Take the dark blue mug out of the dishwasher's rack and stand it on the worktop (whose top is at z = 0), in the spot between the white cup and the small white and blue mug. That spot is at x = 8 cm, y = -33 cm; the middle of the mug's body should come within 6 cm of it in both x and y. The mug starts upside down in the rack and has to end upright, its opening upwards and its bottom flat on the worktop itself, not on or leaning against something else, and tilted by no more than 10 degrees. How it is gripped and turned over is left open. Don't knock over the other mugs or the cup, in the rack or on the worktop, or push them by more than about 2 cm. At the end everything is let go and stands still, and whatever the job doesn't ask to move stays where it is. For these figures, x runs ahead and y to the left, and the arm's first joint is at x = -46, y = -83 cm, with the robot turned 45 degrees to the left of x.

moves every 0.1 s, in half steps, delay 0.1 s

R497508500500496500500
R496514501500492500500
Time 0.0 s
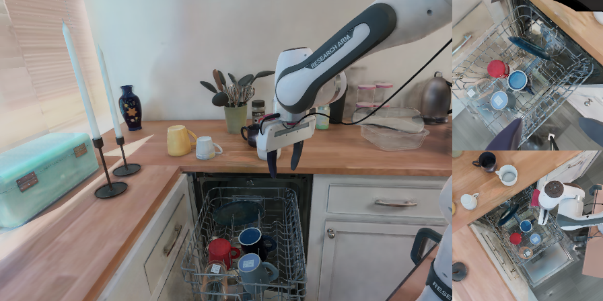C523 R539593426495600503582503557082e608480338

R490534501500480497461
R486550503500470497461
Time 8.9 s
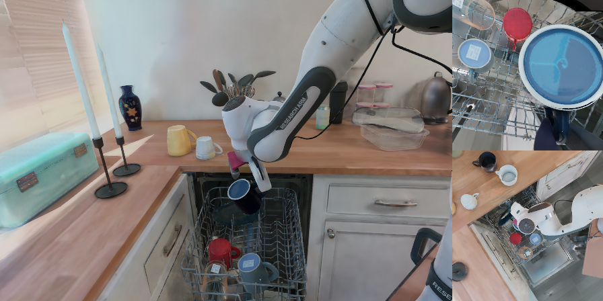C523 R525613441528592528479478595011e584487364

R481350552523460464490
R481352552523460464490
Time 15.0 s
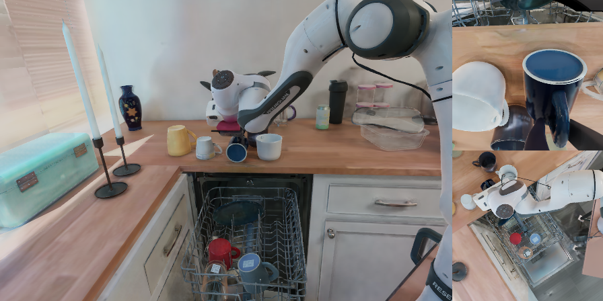C523 R510588501514576563402500521026e579498383

R486492477443494510500
R482496478442492512500
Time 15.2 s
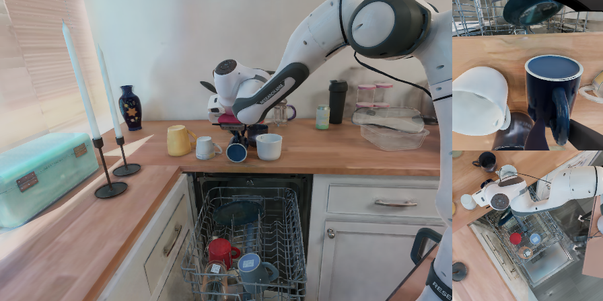C523 R510587500512585552402500522026e581499384

R475498480442492514500
R472498480440492516500
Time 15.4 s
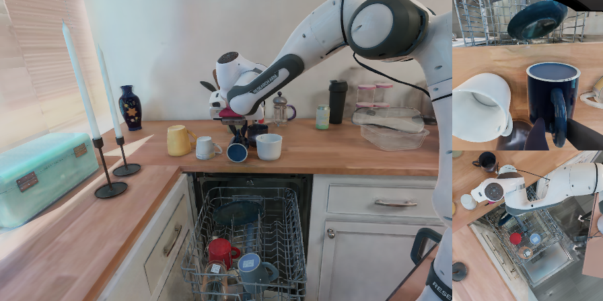C523 R511588499509593536402501522026e582501388

R468498478440490516500
R464496477440490519500
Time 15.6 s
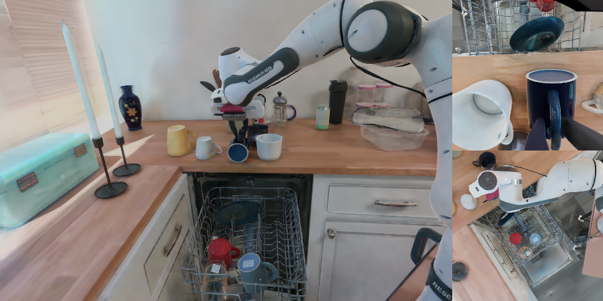C523 R511589498507597523402502522026e582504392

R461494479446488519500
R459492481449488519500
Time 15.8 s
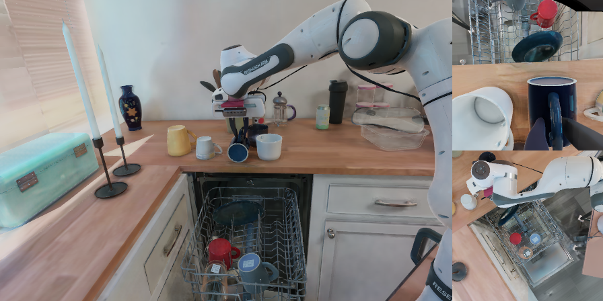C523 R511589497506599513402503522026e581507395

R459490481459488518500
R459490481467490518500
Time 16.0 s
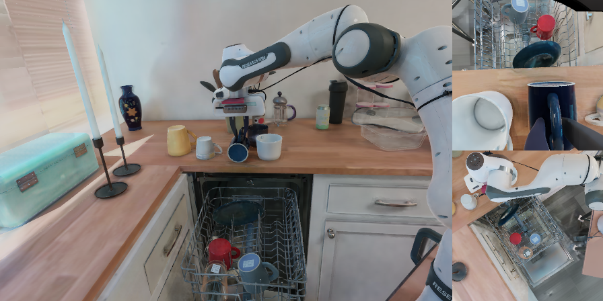C523 R511590497503600502402503521026e580512399

R459490481478490515500
R464490479486490514500
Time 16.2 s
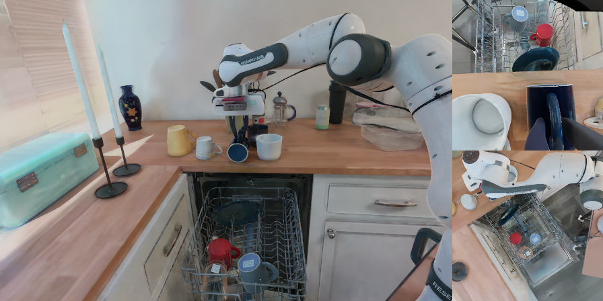C523 R510590497501600495402502521026e579517402

R469490482491490508474
R478490485496492507474
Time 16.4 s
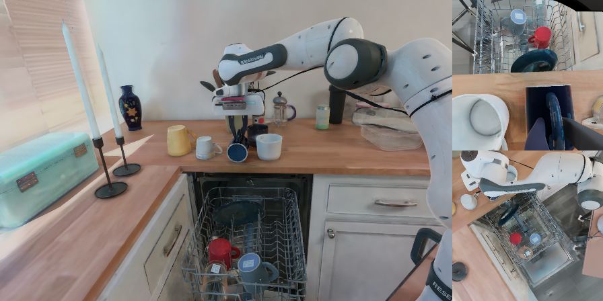C523 R510590497500600493402501521020e579519403

R485492487497492503487
R489492491499494501489
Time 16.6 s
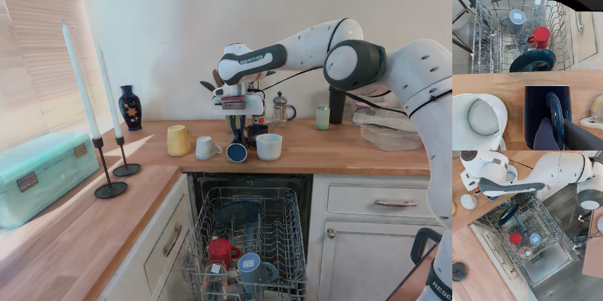C523 R509590498500600493402501521011e578519403

R490492490499494501489
R490492490499494501489
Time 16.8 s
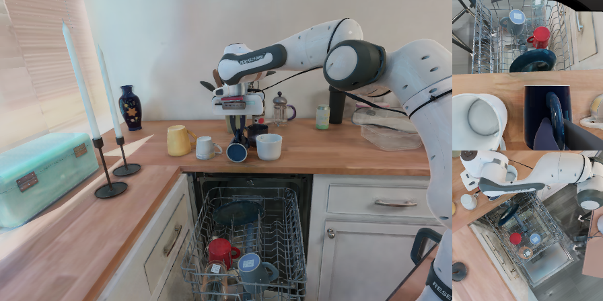C523 R509590498500600494402501521011e578519403

R489492488499494501490
R489492488499494501490
R489492488499494501490
R489492488499494501490
R489492488499494501490
R489492488499494501490
R490492490499494501490
R490492490499494501490
R490492490
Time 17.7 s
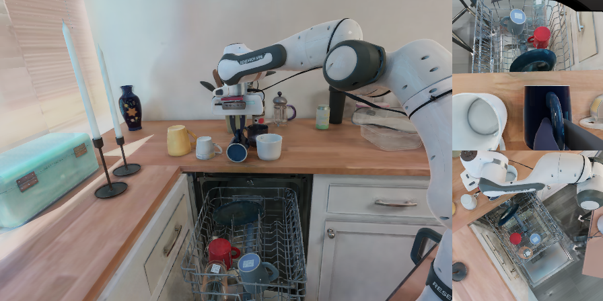C523 R509590498500600494402501520011e578519403

R490492490
R492492491
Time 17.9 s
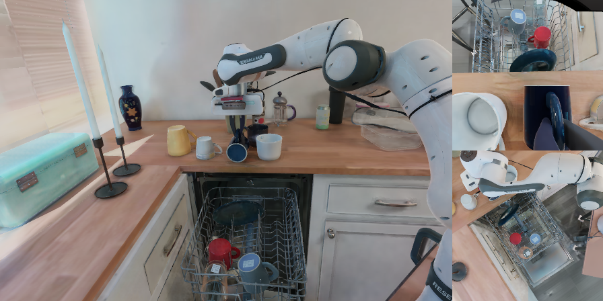C523 R509590498500600494402501520011e578519403

R492492491
R492486489503498503490
R490480487507498502490
R490468481518498499490
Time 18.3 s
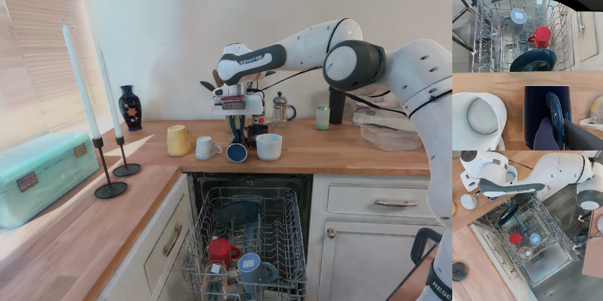C523 R509590498500600494402501520011e578519403

R492456477530498496490
R498446472544500491490
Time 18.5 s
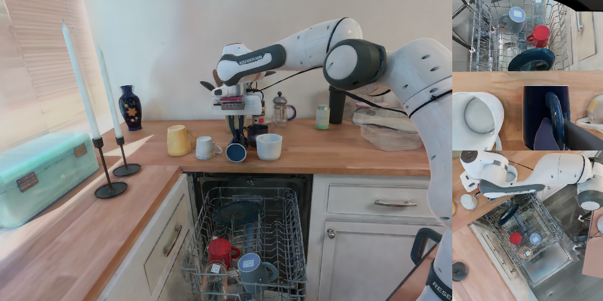C523 R507589498499600497402500519011e578518402

R504438463553502488490
R511440456557502487490
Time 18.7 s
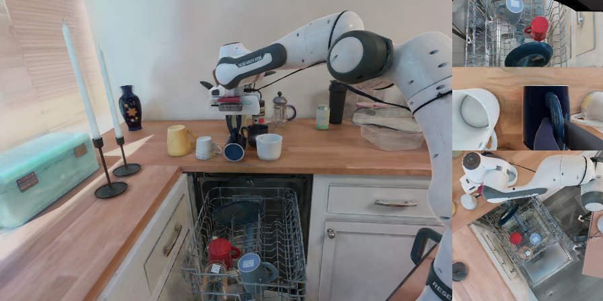C523 R505588498500600507402499518011e579513399

R517446454560502487490
R519454454560504487490
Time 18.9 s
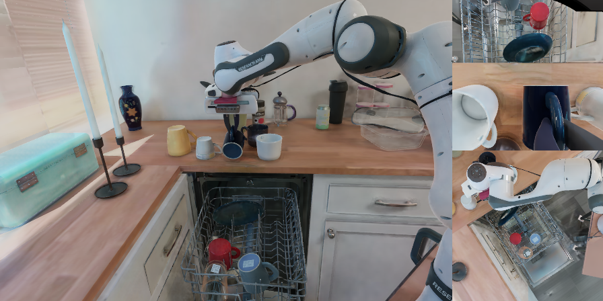C523 R503584497504597525402500518011e580505392

R519460457560504490490
R518466458558502491490
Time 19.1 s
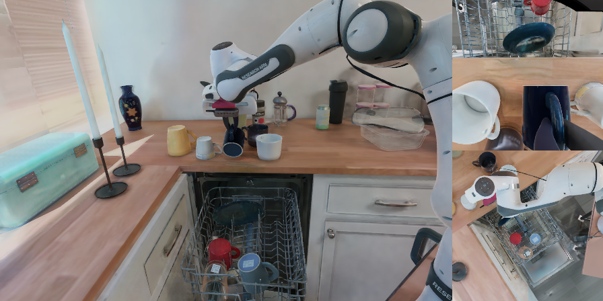C523 R503583496507593535402501519011e580501387

R515470461558500491490
R514476462557500493490
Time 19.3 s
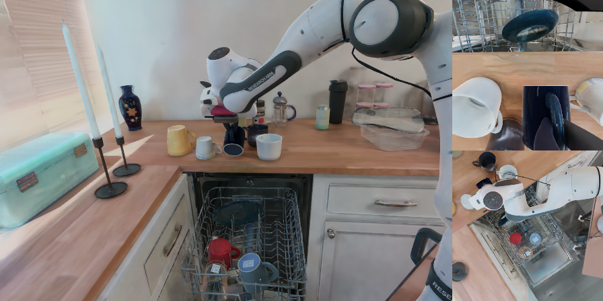C523 R504583494511587549402501519011e580498383

R511480462558500494490
R508486462557498496490
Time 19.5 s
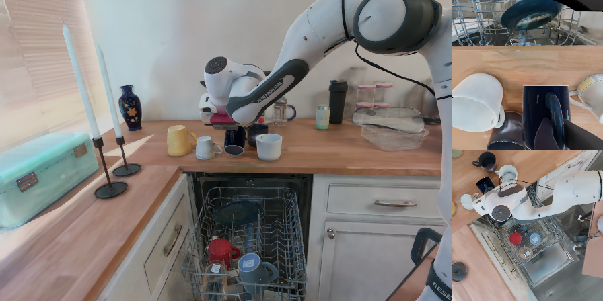C523 R504583493514576564402502520011e579496379

R508490462557498496490
R506492463557498496490
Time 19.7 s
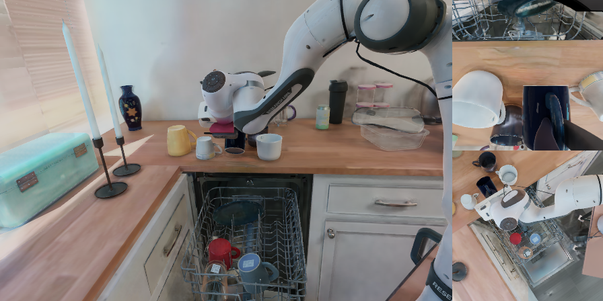C523 R504584492515568572402501520011e578495377

R509492466555500494490
R509496469557500493490
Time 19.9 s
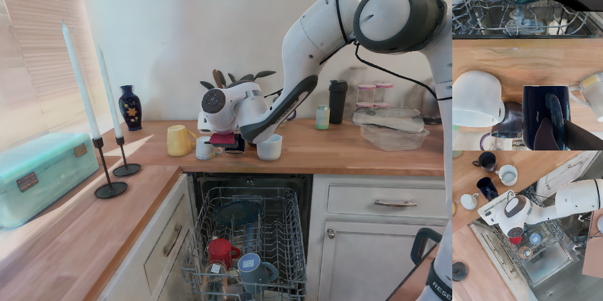C523 R504586490516557581402501519011e576495376

R505502473557500493490
R502514479558498494490
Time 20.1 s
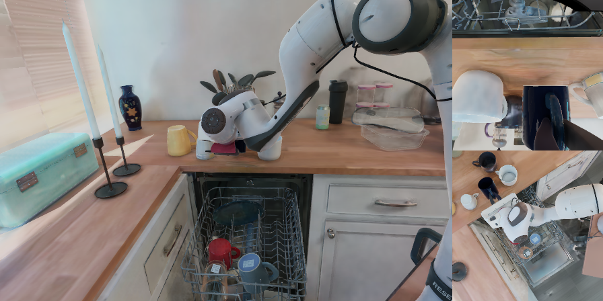C523 R504587488518545588402500520011e574496375

R499522484558498494490
R497526489551498495490
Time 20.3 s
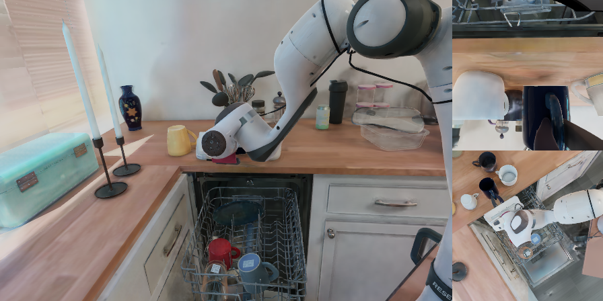C523 R505590487519528594402500520011e570498375

R496524490543498495490
R494510494531498498490
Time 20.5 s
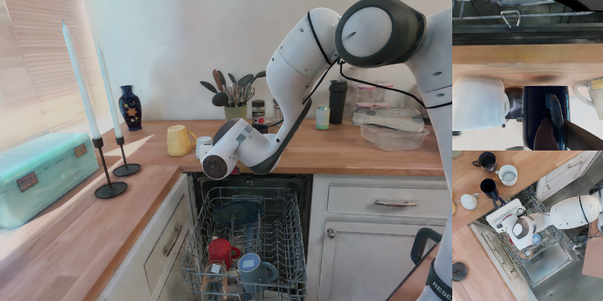C523 R505593486520519596402500520011e566501376

R494500497521498499490
R494494500516498502490
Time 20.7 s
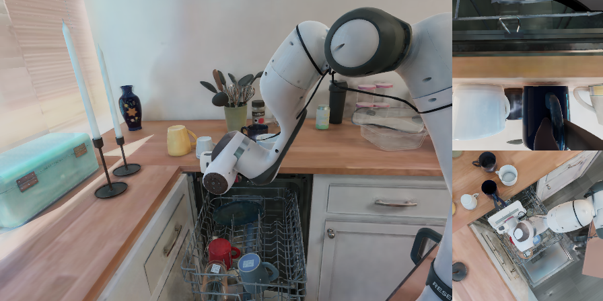C523 R505596485520512597402500520011e563504376

R496496501511496503490
R496496501508496503490
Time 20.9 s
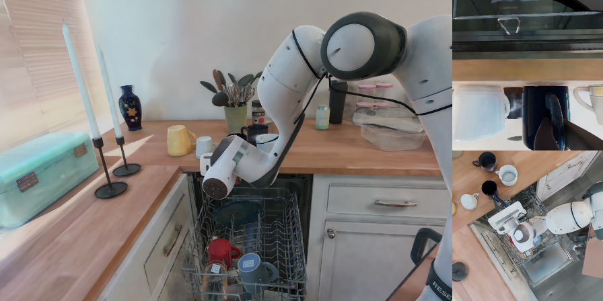C523 R505597485520509597402500520011e562505377

R496500501507496502490
R497506500506498503490
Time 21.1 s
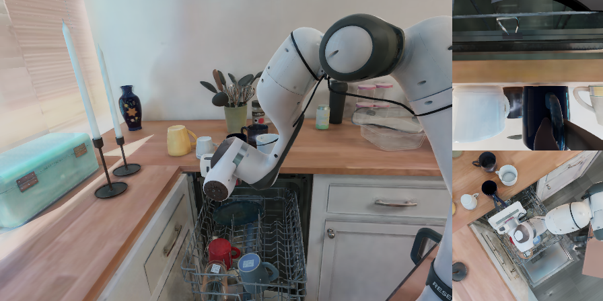C523 R505597485520508598402500520011e561506377

R497508500
R497510500
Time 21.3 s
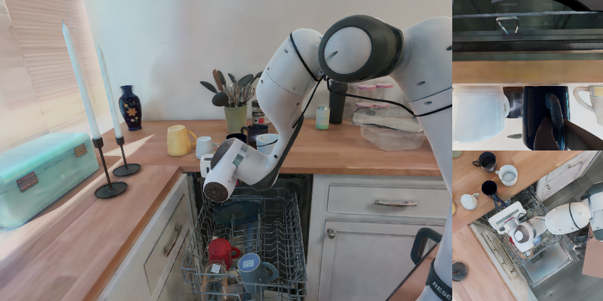C523 R505597485520507598402500520011e561506377

R497514500
R497512500
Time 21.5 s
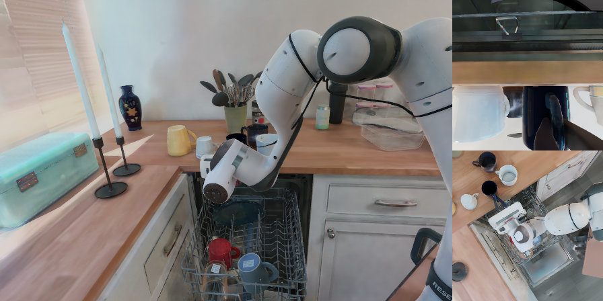C523 R505597485520506598402500520011e560507377

R497512500
R497512500
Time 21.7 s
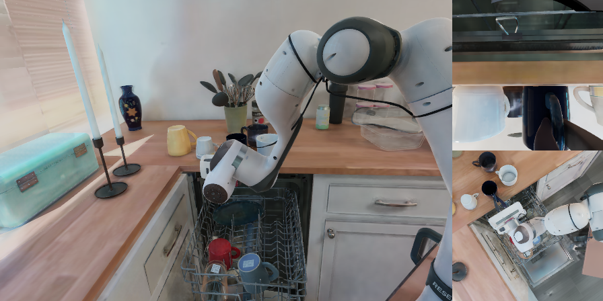C523 R505597485520506598402500520011e560507377

R497512500
R497512500
R497512500
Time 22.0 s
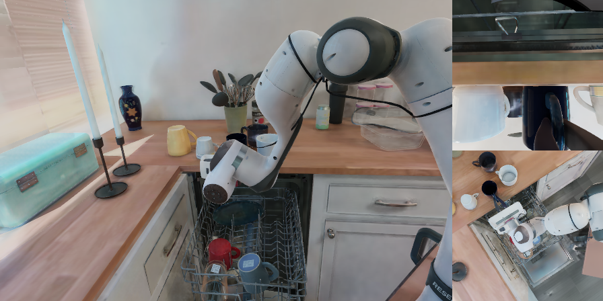C523 R505597485520506598402499520011e560507377

R497514500
R497514500
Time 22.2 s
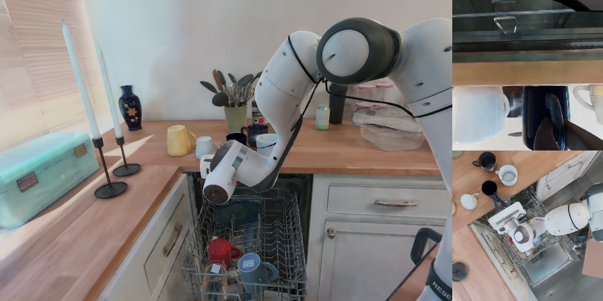C523 R505597485520505598402499520011e560507377

R497514500
R497514500499496501527
R497514500499496501527
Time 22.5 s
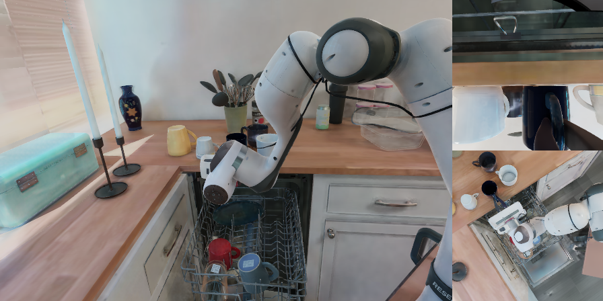C523 R505597485520505598402498520014e560507377

R497512500497498500520
R497504500
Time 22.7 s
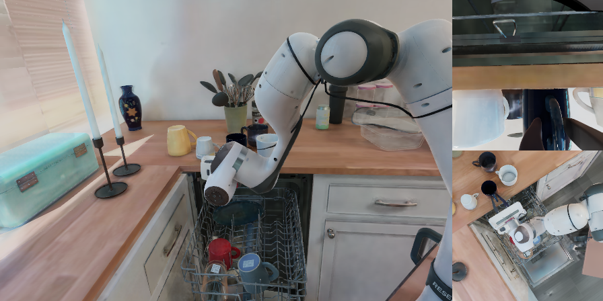C523 R505599485519505598402498520035e560508377

R496496498
R496494498
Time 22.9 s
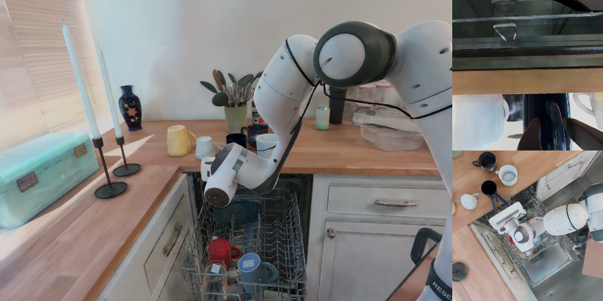C523 R505600485519505598402498520036e559508378

R497494497
R497492489497498500540
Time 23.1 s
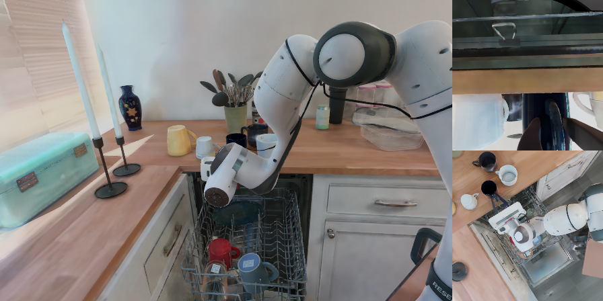C523 R504600486519505598402498520036e559508378

R496490482497498500540
R494484459497498500533
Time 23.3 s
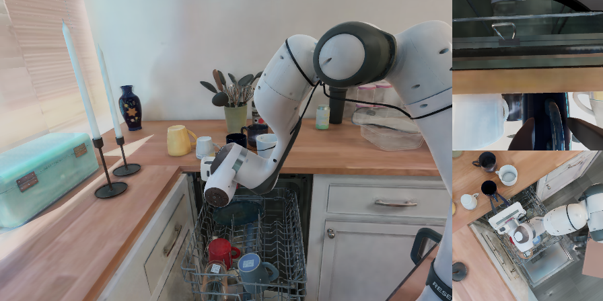C523 R504600486519505598402498519059e559508378

R493478440497498500514
R495466419497500500505
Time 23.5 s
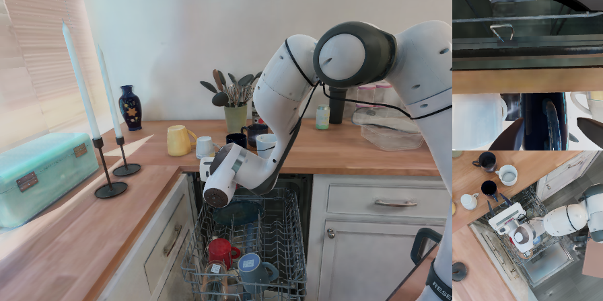C523 R503600484518505598402498519079e559508377

R500454408
R509450411
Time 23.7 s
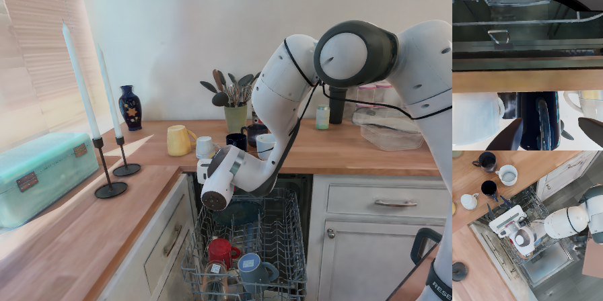C523 R500599479517504598402498517081e558507375

R513440410
R517434411
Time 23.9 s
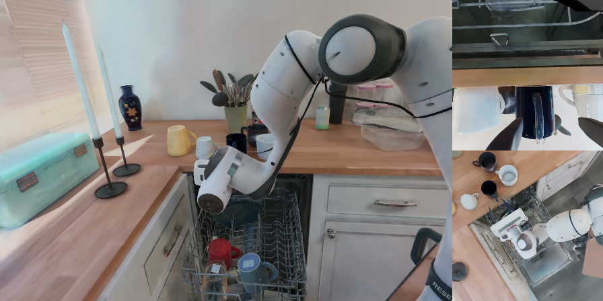C523 R498596474517504598402497517081e559505372

R521438421496504498500
R523444431494504497500
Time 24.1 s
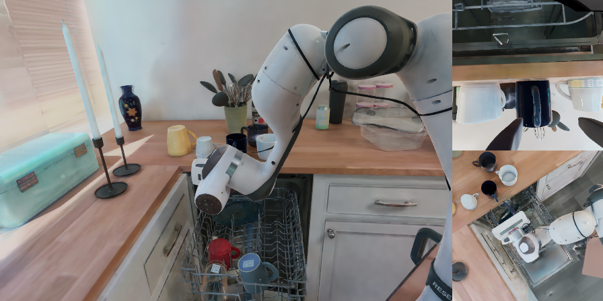C523 R498593469517504598402496517081e560503370

R525458451496504496500
R528470465494504494500
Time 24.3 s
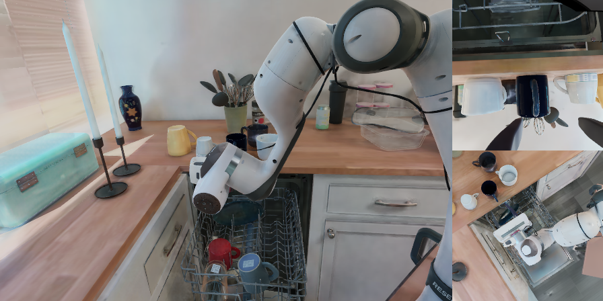C523 R497590467517504598402495517081e561501368

R529480475494504494500
R527484479494504494500
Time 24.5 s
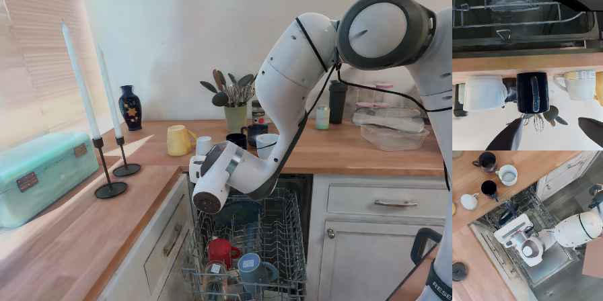C523 R497589466517504599402496517081e562500368

R526484478494504494500
R524482479496504496500
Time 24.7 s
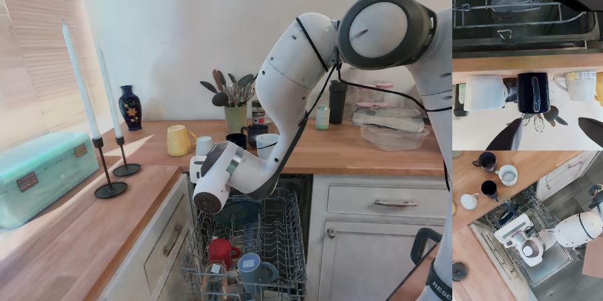C523 R498590466517504599402496517081e562500368

R524482479496504496500
R524482479496504496500
R524482479496504496500
R524482479496504496500
R520482481496504496500
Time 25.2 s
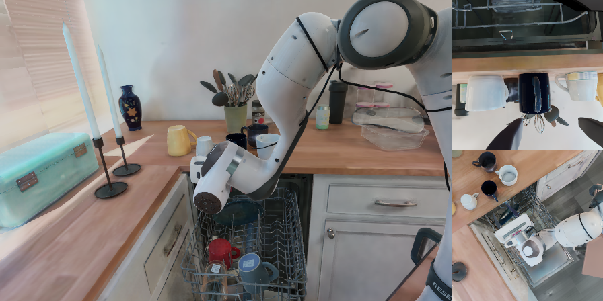C523 R498589465517505598402496517081e562500367

R514484486
R509490492
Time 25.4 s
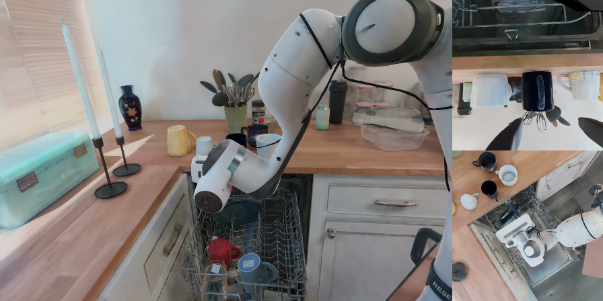C523 R500588463518505598402498518081e564498366

R504498499
hold
